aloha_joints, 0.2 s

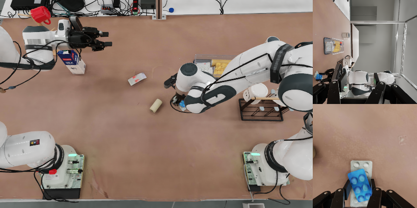R joints 38 27 13 -130 -11 156 22, 320 -108 12, 0 0 -100, 62 -78 0, 45. L joints 11 10 -13 -131 -89 94 51, 503 248 343, 2 -100 0, 0 0 100, 61. Camera -85 18 1038, 36 1 -93, 0 -100 -2
[0.187, 0.181, -0.226, -2.280, -1.555, 1.634, 0.885, 0.68, 0.660, 0.464, 0.228, -2.270, -0.200, 2.716, 0.390, 0.51]

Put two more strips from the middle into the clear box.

[0.187, 0.181, -0.226, -2.280, -1.555, 1.634, 0.885, 0.68, 0.629, 0.394, 0.259, -2.286, -0.167, 2.662, 0.353, 0.05]
